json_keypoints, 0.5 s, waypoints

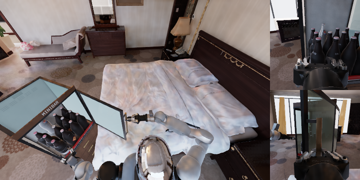R 390 151 419, -2 99 -14, 100 2 0, 17. L 154 635 308, 44 82 -37, 88 -47 0, 56. Camera -68 73 1261, 70 0 -72, 1 -100 1
{"right": {"points": [391.6, 32.1, 436.3, 370.9, 150.5, 419.4, 408.2, 151.2, 419.4]}, "left": {"points": [100.9, 536.6, 351.6, 187.1, 617.0, 307.7, 120.5, 652.8, 307.7]}}

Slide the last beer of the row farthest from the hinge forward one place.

{"right": {"points": [392.5, 30.2, 437.3, 358.4, 148.7, 420.3, 424.2, 149.3, 420.5]}, "left": {"points": [44.3, 547.6, 309.0, 136.0, 626.2, 273.5, 71.0, 665.2, 273.1]}}
